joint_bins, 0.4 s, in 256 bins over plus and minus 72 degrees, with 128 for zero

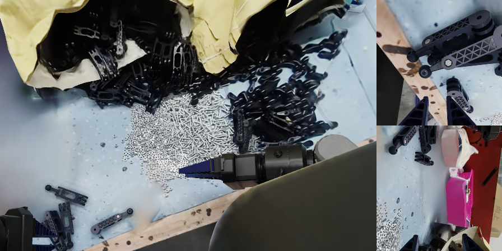R joints -2 -18 17 -76 77 -53 -111, 298 -6 130, 28 91 -31, 9 29 95, 40. L joints -17 46 -17 -72 75 78 18, 276 293 75, -10 -38 -92, 96 -27 1, 18. Camera 126 56 998, 29 -11 -95, -36 -93 0

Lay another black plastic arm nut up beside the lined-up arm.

128 128 128 128 128 128 128 99 126 128 129 137 132 130 139 46
